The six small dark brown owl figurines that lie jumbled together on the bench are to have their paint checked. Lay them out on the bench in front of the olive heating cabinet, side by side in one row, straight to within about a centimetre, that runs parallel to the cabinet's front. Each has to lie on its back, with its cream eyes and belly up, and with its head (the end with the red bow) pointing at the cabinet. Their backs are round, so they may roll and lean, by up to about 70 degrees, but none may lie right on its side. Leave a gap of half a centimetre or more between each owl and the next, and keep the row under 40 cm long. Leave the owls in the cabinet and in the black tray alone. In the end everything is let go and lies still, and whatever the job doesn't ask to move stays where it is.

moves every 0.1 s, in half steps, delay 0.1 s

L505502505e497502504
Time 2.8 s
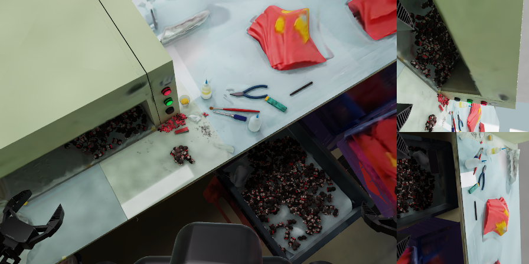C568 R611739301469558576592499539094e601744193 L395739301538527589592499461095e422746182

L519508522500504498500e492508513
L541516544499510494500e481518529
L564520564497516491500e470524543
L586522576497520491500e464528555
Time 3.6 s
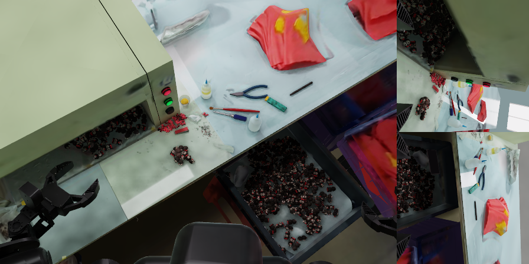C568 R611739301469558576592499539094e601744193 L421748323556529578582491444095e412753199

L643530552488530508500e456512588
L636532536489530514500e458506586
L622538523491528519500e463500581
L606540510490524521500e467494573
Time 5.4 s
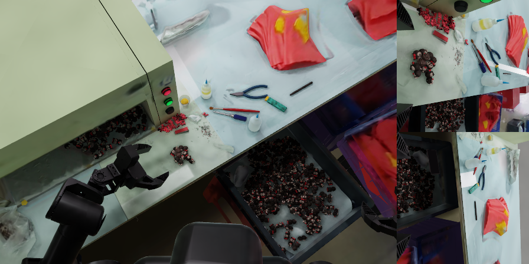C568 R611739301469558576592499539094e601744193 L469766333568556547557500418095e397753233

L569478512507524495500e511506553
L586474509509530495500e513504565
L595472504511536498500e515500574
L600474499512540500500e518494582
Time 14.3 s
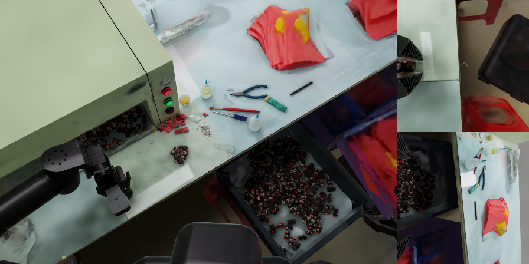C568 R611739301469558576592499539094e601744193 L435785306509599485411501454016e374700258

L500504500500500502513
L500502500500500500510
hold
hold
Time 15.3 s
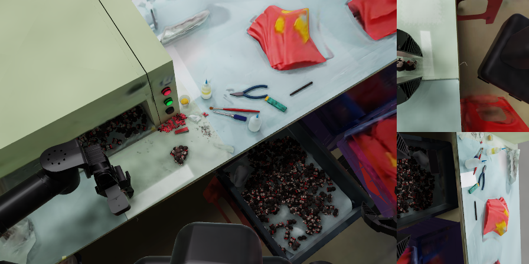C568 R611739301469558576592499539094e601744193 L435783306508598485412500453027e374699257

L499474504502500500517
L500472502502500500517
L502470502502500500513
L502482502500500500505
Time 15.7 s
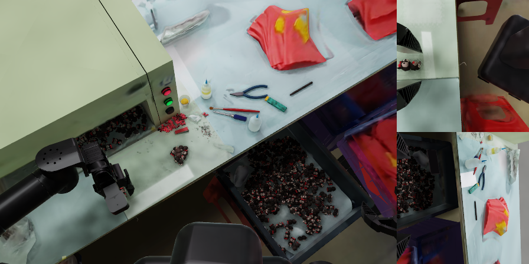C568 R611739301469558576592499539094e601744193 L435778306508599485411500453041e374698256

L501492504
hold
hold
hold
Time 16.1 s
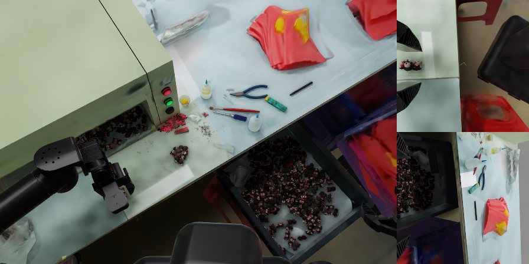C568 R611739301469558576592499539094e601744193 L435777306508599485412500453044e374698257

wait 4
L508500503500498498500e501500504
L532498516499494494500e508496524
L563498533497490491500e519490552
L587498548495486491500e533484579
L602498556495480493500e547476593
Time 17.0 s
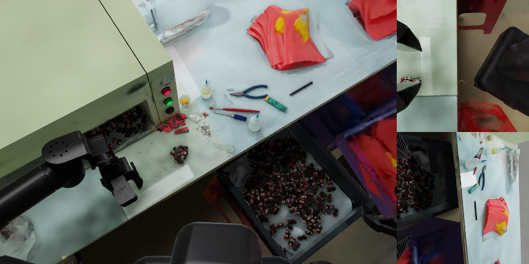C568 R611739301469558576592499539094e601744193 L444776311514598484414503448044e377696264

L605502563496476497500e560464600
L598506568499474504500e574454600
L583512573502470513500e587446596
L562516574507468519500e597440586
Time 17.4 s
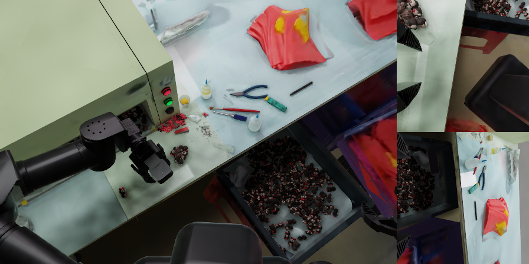C568 R611739301469558576592499539094e601744193 L466777324518597485426503433044e390689283

L539516576514470525500e601436571
L515512576517472529500e600438556
L496506570519474530500e594444541
L485500562519478528500e581452526
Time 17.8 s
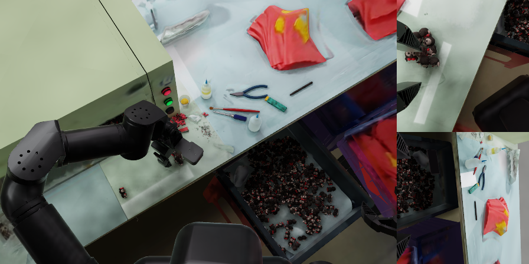C568 R611739301469558576592499539094e601744193 L473780339503600496442498419044e409677297

L481496549518484524500e562464517
L487496530512492514500e537478509
L492498511505496505500e514490502
L495500505
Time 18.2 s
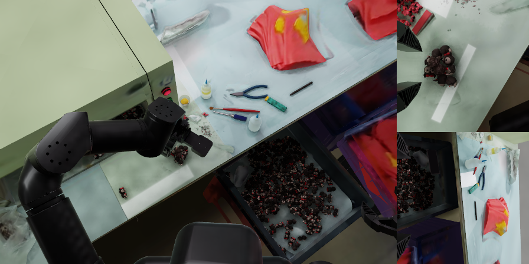C568 R611739301469558576592499539094e601744193 L471779347490599506450500413044e421671300

hold
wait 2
L498504500505498509500
L498506498507496516500
L503506492509496520500
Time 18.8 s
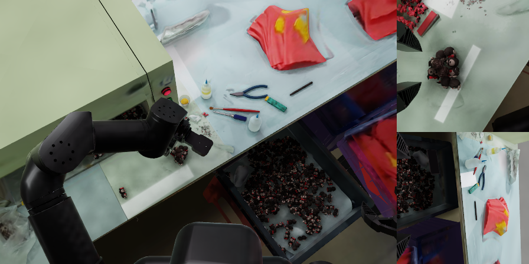C568 R611739301469558576592499539094e601744193 L470779347485599508452500412044e423670301

L503506496511494520500
L505512495506498511500
L503516494
L498516498e489522506
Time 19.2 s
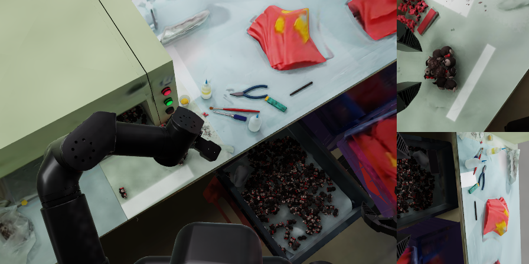C568 R611739301469558576592499539094e601744193 L471781347475596513454500411044e431670303

L498516498e489524506
L501516496
L501512496
L500510500
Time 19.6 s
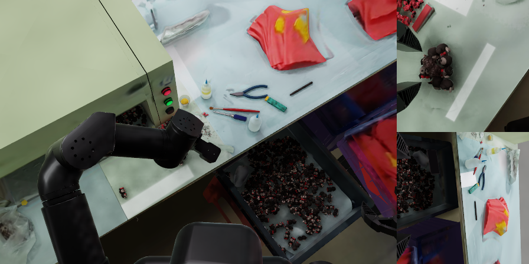C568 R611739301469558576592499539094e601744193 L471783347475596513455500411044e430674304

L500510500
L500510500
L500510500e491518503
L500510500e489520502
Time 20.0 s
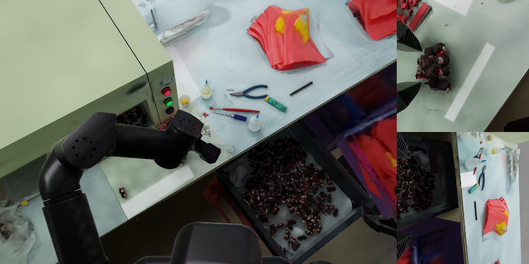C568 R611739301469558576592499539094e601744193 L471785347475596513454500411044e430675305

L501510496
L503506496
L505504497
L505502497
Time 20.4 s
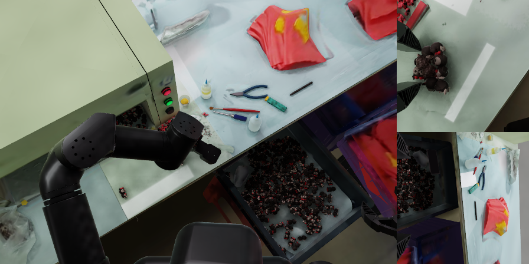C568 R611739301469558576592499539094e601744193 L471786347475596513455500411044e430677305

L507502495
L509502495
L509502495
L505502497e492512501
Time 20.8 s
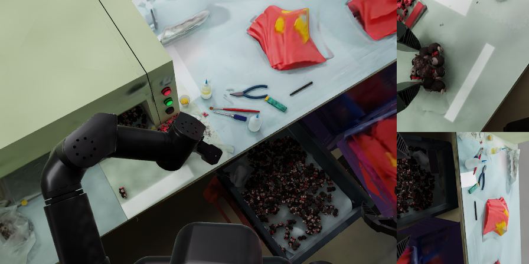C568 R611739301469558576592499539094e601744193 L472786346475596513455500411044e430678305

Le490512500
L499504496
hold
hold
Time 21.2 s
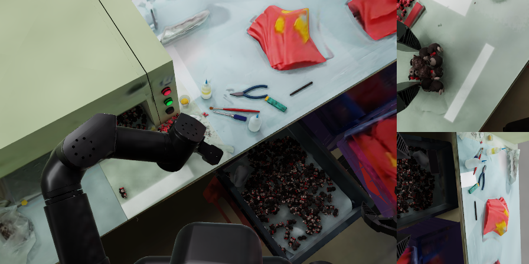C568 R611739301469558576592499539094e601744193 L472786346475596513455500411044e430679305

hold
L500500498498498500500
L503500496498496500500
L502500498500496498480
L502500500500498500480
L502500500500500500484
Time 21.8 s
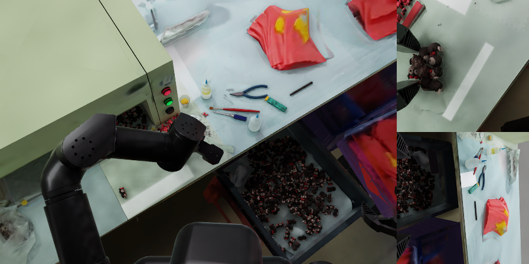C568 R611739301469558576592499539094e601744193 L473786346475596512456500410036e430679306

L502500500500500500493
L500500500500500500493
L500500500500500500493
L500488500
L500476500
L500468502
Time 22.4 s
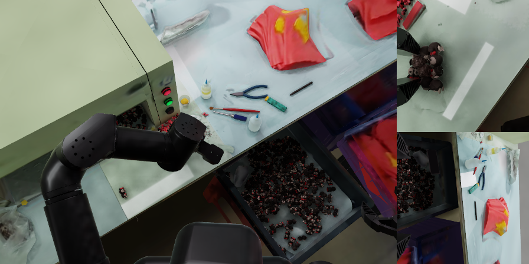C568 R611739301469558576592499539094e601744193 L473785345475596512456500410031e430679305

L502466502
L500466502
L500466502e487488494
L500476502e489496496
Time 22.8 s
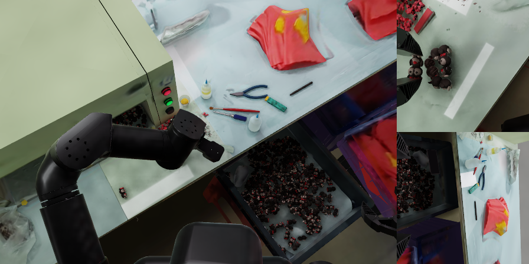C568 R611739301469558576592499539094e601744193 L473779345475596512456500410031e429675304

L502490502
hold
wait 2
L493500493498516498490
L486500485495530495490
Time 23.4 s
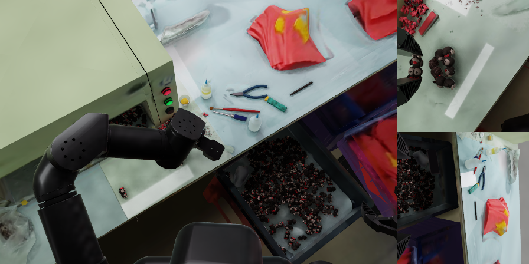C568 R611739301469558576592499539094e601744193 L473777345476596512454500411031e426674303

L477500482493534495504
L478498484493534495500
L478500484495532495490
L478500484497532495490
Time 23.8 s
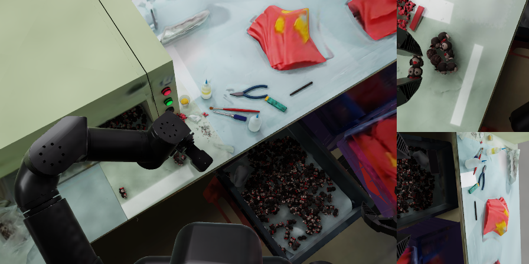C568 R611739301469558576592499539094e601744193 L470777342483598513434499425031e417672299

L481500482497534495504
L480500484497534495500
L480500484497532495490
L480500484497532495490
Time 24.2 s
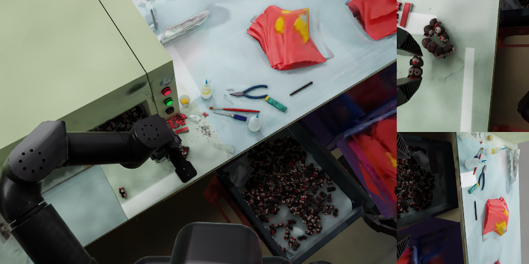C568 R611739301469558576592499539094e601744193 L467777339490599514417500444031e409670295

L482500485499534496504
L480500486499532496500
L480498484501532496490
L482498487501532494490
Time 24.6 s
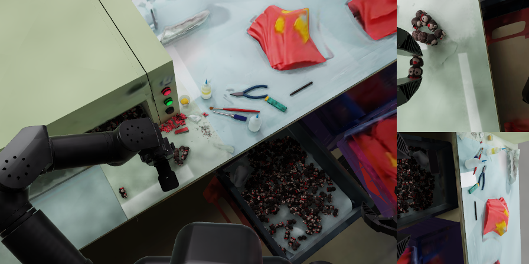C568 R611739301469558576592499539094e601744193 L463778335497599514406502466031e403669290

L482500485501534494504
L480500486501532496500
L480500484503534496490
L482498487503534494490
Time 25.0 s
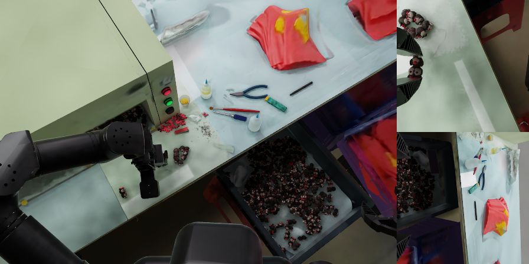C568 R611739301469558576592499539094e601744193 L460778332504599515401506491031e398669286

L480500484503534494504
L480498486505532497500
L482500485505532497490
L485500483505534495490
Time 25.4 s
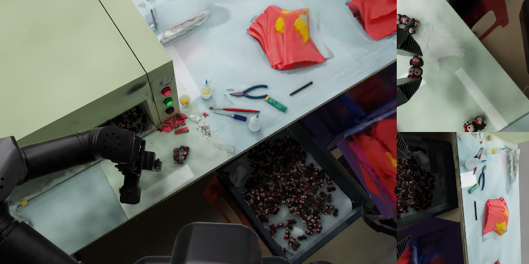C568 R611739301469558576592499539094e601744193 L457778329511598516402509516031e394669282

L483500483505534495504
L485498483505532495500
L485498483507532495490
L485498483507532495490
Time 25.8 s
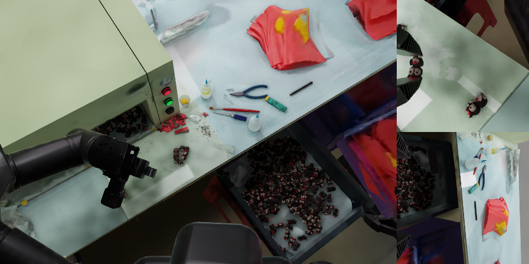C568 R611739301469558576592499539094e601744193 L453778325519597516409511541031e390670277

L485500481507532495504
L485500483509532495500
L485498481509532495490
L485498481509532495490
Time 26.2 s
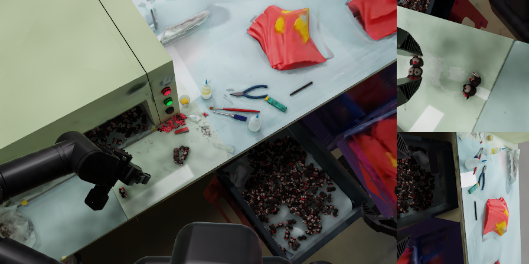C568 R611739301469558576592499539094e601744193 L450778322526595517422510562031e384673271

L487498481511532496504
L487498481511532496500
L487498480511532496490
L485498481511530496490
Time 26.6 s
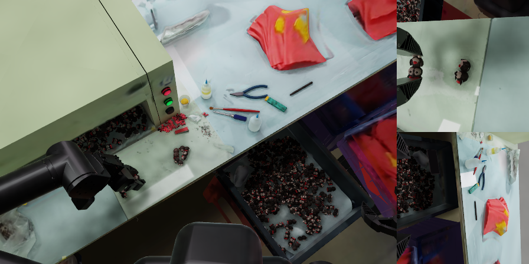C568 R611739301469558576592499539094e601744193 L447778319533593517439506579031e378678263

L489508482507518497504
L492520486
L495520491500500500490
L499522494
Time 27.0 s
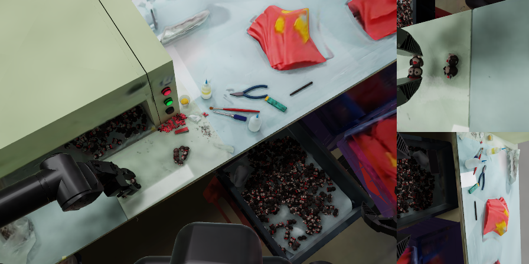C568 R611739301469558576592499539094e601744193 L444780316535592518448503586031e375683256

L501524496498500500504
L497528495
L496518497500500500490
L499512496
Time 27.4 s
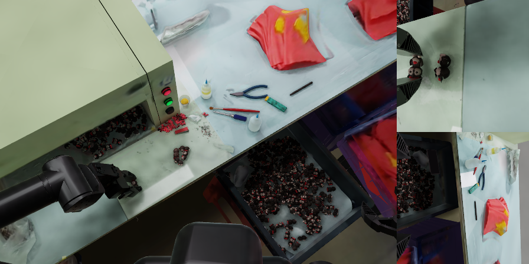C568 R611739301469558576592499539094e601744193 L444784316536592518448504586031e375684257

L500508498500500500504
L500506498498500500514
L500504498500500500514
L498502500500500500511
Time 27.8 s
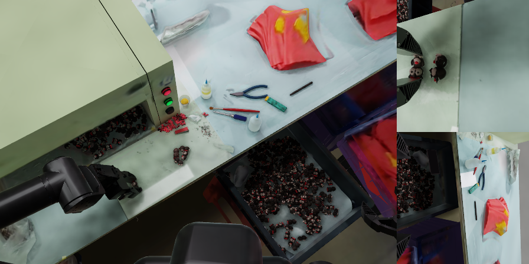C568 R611739301469558576592499539094e601744193 L444785316536592518448504585036e375685257

L500502498500500500505
hold
hold
hold
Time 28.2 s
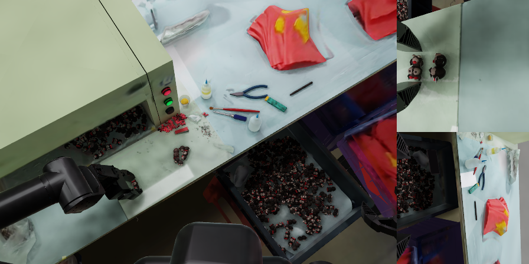C568 R611739301469558576592499539094e601744193 L444786316536592518448504585044e375685257

hold
L500488500
L500476500
L500468502
L501472504
L501472504
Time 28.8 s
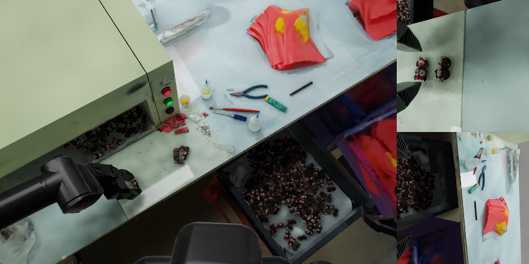C568 R611739301469558576592499539094e601744193 L444782315536592517448504585044e374684256

L500470502
L501468504
L501480504
L501492504
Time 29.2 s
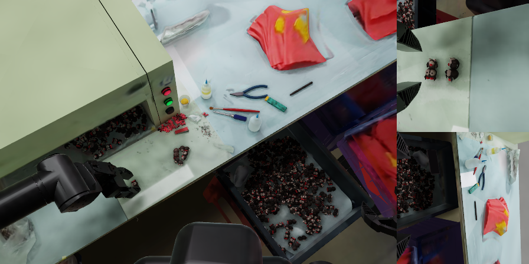C568 R611739301469558576592499539094e601744193 L444777315536592518448504585044e374684254

hold
hold
L500498502498500502500e503492507
L499498506497496504500e509482518
L496500513495492505500e517468531
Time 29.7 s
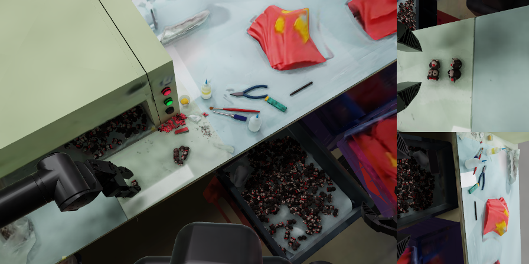C568 R611739301469558576592499539094e601744193 L444776316535592517448504585044e375682256

L499502520490488508500e528454548
L501502529490486510500e542446564
L512500537492484513500e554444574
L523502543491482515500e567446581
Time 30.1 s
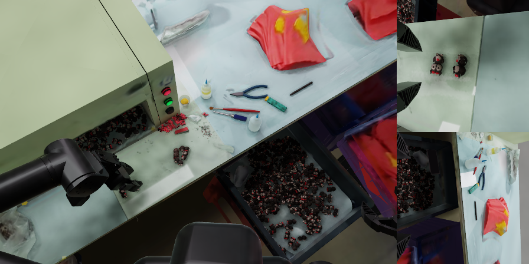C568 R611739301469558576592499539094e601744193 L445776320529595514440506580044e382673266

L539504545491482515500e580454587
L553506546494482513500e591462585
L566510542496484513500e597472582
L575514536496484511500e600484576
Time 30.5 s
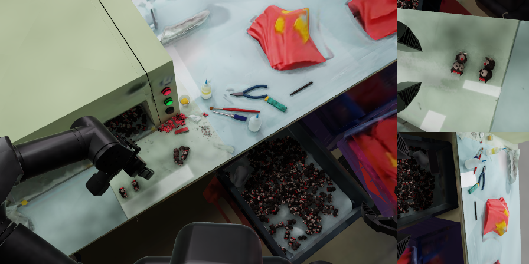C568 R611739301469558576592499539094e601744193 L454777328518598512429504570044e398664282

L581516526494486509500e598494566
L578518520496488510500e592500555
L573516513497490508500e580506542
L558514504497494506500e562508531
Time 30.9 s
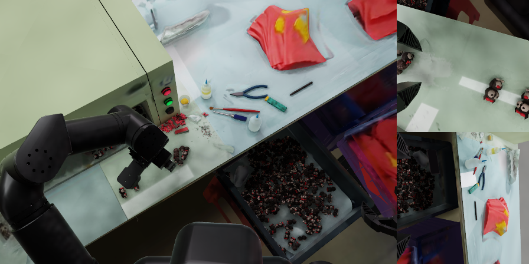C568 R611739301469558576592499539094e601744193 L469779333509599511422501562044e416662294

L538510503e538506517
L516504499e515502507
L504502499
L504500501
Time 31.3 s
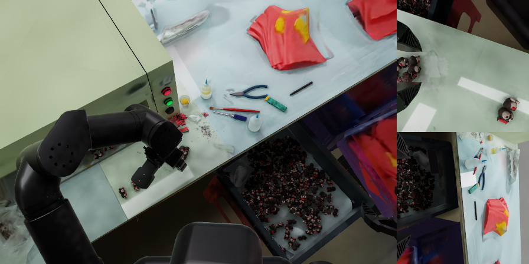C568 R611739301469558576592499539094e601744193 L475781334507599510421500561044e423663298

hold
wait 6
L498506498500494500500
L498512498500490500500
L497512495498492500500
